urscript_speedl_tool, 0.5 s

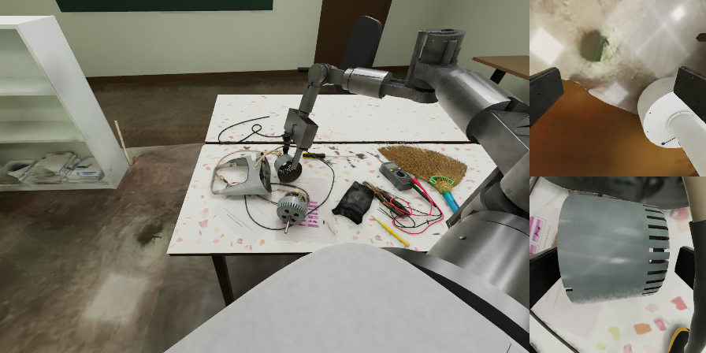R 98 544 707, -22 96 -17, -26 11 96, 93. L -635 576 75, 0 100 2, 81 -1 59, 94. Base. Head -36 42. Camera 626, 0 67 74, 100 -1 0

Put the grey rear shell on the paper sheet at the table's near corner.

speedl(in_tool([0.002, -0.001, 0.015, 0.00, 0.00, 0.00]), a=5) # right
rq_move(161) # right
speedl(in_tool([0.000, 0.000, 0.000, 0.00, 0.00, 0.00]), a=5) # left
rq_move(0) # left
set_base([0.000, 0.000, 0.000])
set_head([0.00, 0.00])
